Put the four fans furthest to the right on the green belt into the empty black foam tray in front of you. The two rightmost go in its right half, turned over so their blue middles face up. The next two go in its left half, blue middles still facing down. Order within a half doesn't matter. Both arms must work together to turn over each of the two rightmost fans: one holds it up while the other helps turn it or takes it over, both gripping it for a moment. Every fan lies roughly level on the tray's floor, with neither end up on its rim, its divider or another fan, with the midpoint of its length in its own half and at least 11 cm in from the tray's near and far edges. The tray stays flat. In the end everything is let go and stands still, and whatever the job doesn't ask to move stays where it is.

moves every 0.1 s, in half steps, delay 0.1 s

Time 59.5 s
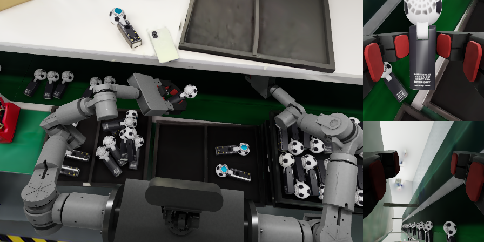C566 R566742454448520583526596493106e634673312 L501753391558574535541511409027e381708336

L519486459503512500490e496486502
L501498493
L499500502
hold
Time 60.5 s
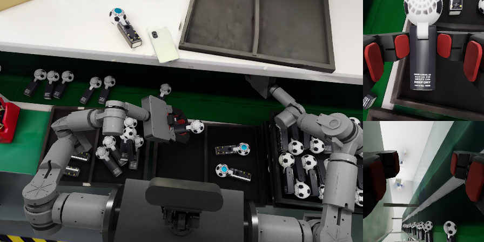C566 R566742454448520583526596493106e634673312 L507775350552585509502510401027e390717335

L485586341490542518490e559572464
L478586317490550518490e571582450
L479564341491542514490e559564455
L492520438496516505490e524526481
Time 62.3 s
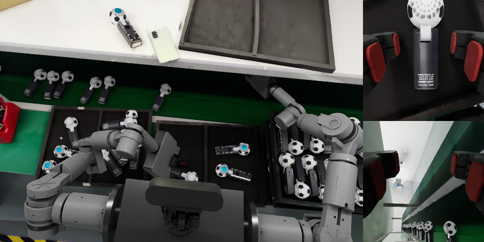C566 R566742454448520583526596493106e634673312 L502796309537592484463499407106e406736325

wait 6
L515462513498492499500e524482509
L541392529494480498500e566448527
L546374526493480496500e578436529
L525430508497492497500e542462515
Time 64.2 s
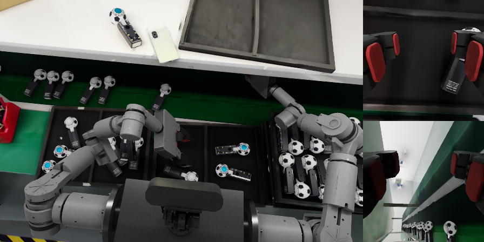C566 R566742454448520583526596493106e634673312 L509780341542591501508497400106e413726331

L436508694510438501500e469490508
L410500685513442500500e468492507
L364496730514424499500e462488508
L337490729516424500500e462486508
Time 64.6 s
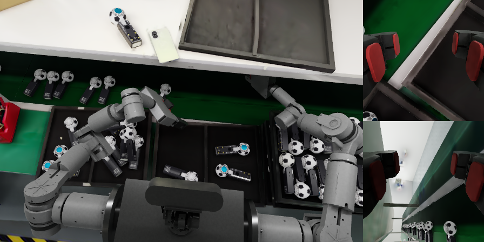C566 R566742454448520583526596493106e634673312 L491782390533590530560504420106e406723333

L392490631512456502500e478490505
L458494551504484501500e490496502
L494498510
hold
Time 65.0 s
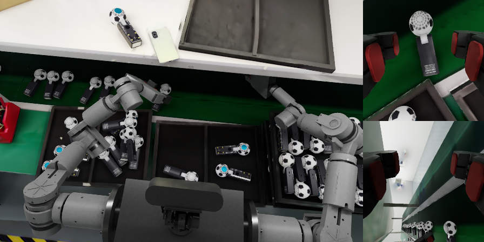C566 R566742454448520583526596493106e634673312 L472781415522588543580509441106e401722334

hold
hold
L502538501497490497500e506520490
L502612504491470492500e519552471
L500630500488468493500e523558467
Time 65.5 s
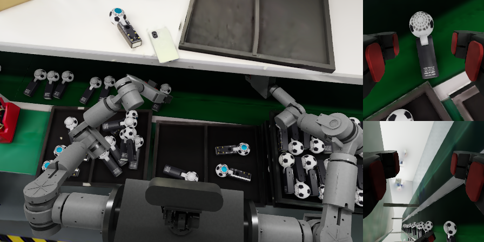C566 R566742454448520583526596493106e634673312 L472786416521587544584507446106e402723333

L500572494493484496500e513530482
L501514498
hold
hold
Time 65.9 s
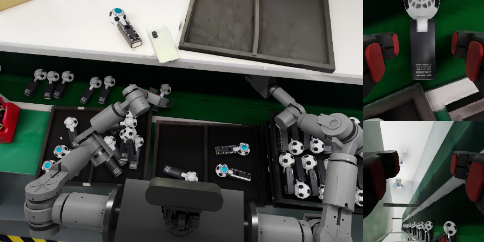C566 R566742454448520583526596493106e634673312 L472800415519589541589502455106e404730329

hold
hold
L499500502500500500460
L499500502500500500460
L500500500500500500460
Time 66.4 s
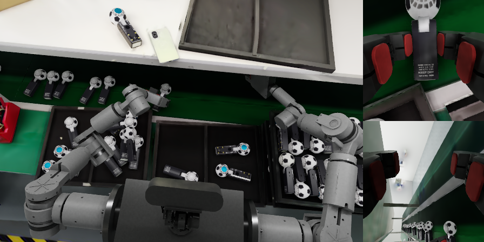C566 R566742454448520583526596493106e634673312 L472799415519589541589502455053e404730329

L501500498500500500460
L500500500500500500468
L500500500500500500482
L500500500500500500485
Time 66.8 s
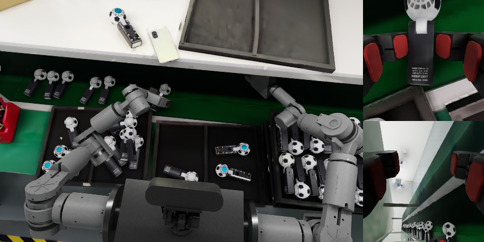C566 R566742454448520583526596493106e634673312 L472799415519589541589502455025e404730329

L500500500500500500485
L500500500500500500485
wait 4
L512492495503508500490e496498502
L544472479506526500490e485494506
L578448451510548498490e474486509
L600436415514566499490e461482512
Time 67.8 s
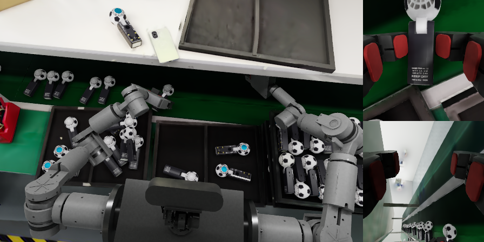C566 R566742454448520583526596493106e634673312 L478795412524588541583503444024e402729330

L607438376514576499490e456476512
L592450347512578502490e454474511
L568464338510574503490e458476509
L542480357507560504490e466482506
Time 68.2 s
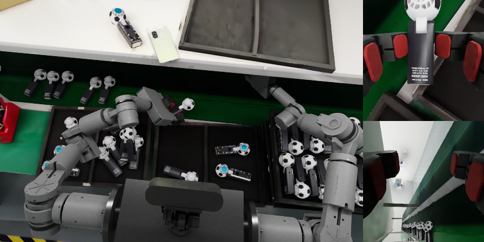C566 R566742454448520583526596493106e634673312 L499783385545584530542510410024e394725332

L519490406503538503490e477488502
L505498463502514501490e489494501
L501498493
hold
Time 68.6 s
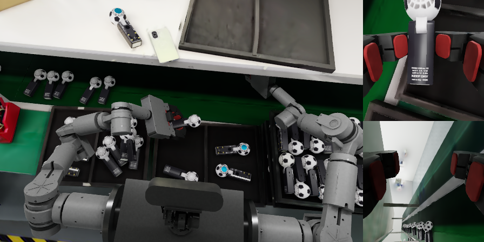C566 R566742454448520583526596493106e634673312 L503782369549584521520513403024e390722333

hold
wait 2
L495534444493512502490e486514491
L483590334481536507490e464536475
L476600302478542508490e462538471
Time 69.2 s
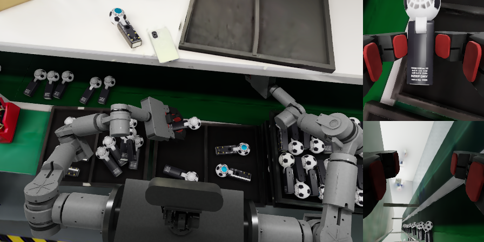C566 R566742454448520583526596493106e634673312 L502786360550585516513510401024e388723332

L486550389487522503490e479522482
L497510476
hold
hold
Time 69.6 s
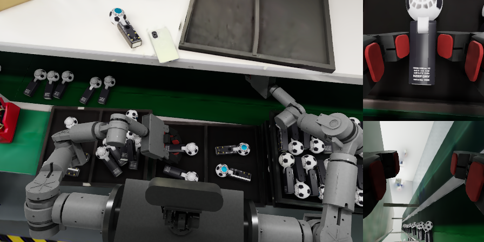C566 R566742454448520583526596493106e634673312 L499796340549587501499502400024e384728328

hold
L500500500500500500540
L500500500500500500540
L500500500500500500540
L501500498500500500540
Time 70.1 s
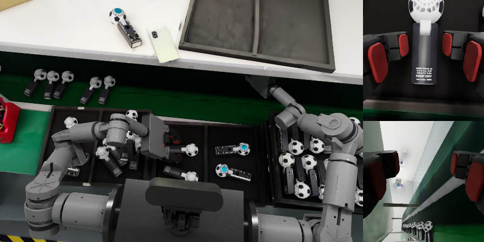C566 R566742454448520583526596493106e634673312 L499796340549587502498503400056e384728328

L500500500500500500540
L500500500500500500520
L500500500500500500523
L500500500500500500508
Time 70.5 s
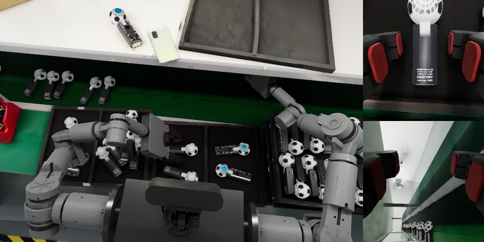C566 R566742454448520583526596493106e634673312 L499796340549587502498503400103e384728328

hold
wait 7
L497488503e498486509
L492456506e489448525
L485418508499502502500e481406541
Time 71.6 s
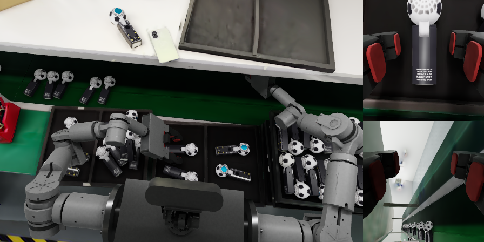C566 R566742454448520583526596493106e634673312 L499794340549587501498503400106e383724330

L479392506e474376543
L477388499e470368532
L478402495e470384517
L484436491497500500500e481422507
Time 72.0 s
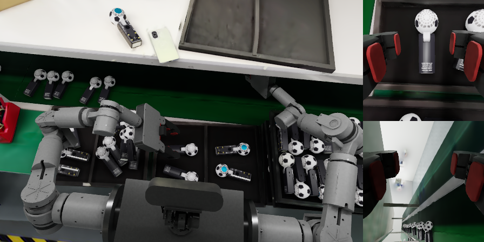C566 R566742454448520583526596493106e634673312 L495773341548588501497502400106e378703337

L493472496e493468502
L498494499
hold
hold
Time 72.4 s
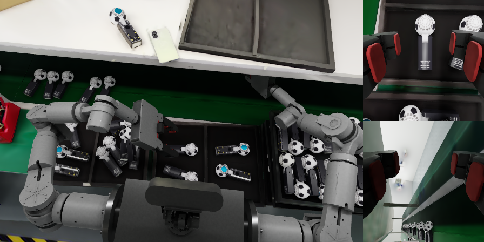C566 R566742454448520583526596493106e634673312 L494767340548588500498501400106e376694338

hold
hold
hold
hold
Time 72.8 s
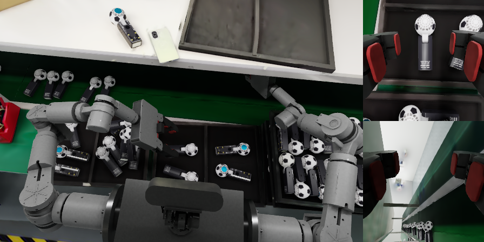C566 R566742454448520583526596493106e634673312 L494767340548588500498501400106e376695338

hold
hold
hold
hold
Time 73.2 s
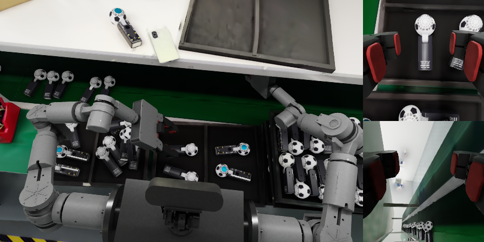C566 R566742454448520583526596493106e634673312 L494767340548588500498501400106e376695338

hold
hold
hold
hold
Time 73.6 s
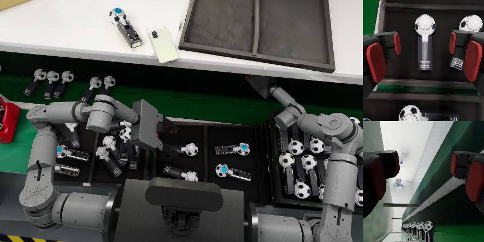C566 R566742454448520583526596493106e634673312 L494767340548588500498501400106e376695338

done
